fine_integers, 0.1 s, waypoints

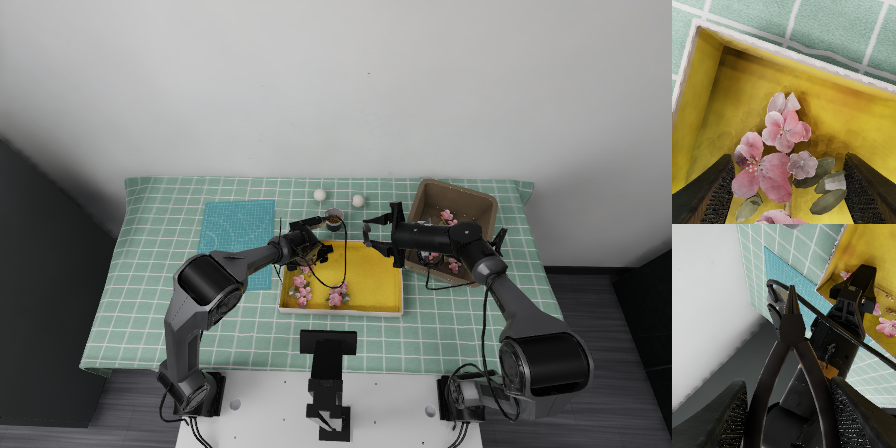R 314 -88 221, 37 79 -49, -73 -9 -68, 46. L 335 75 23, 24 7 -97, 29 -96 0, 59. Camera -91 -25 926, 52 2 -86, 2 -100 -1
31436,-8834,22123,-17767,10983,1467,4594,33487,7549,2302,-30486,-4516,-3861,5906

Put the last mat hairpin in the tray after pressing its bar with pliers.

31822,-9312,20702,-17489,12267,1842,3030,33663,7417,2233,-30585,-4563,-3819,7172
